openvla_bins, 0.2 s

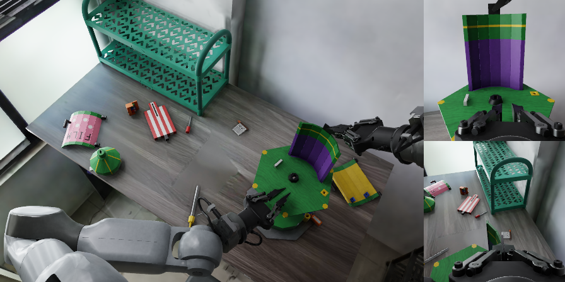R 276 -27 805, -50 -16 85, 74 -58 33, 4. L 189 133 884, 75 -39 53, 63 67 -40, 17. Camera 1073, 0 -52 -86

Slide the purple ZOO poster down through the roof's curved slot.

128 131 132 128 128 128 0 128 128 128 128 128 128 50
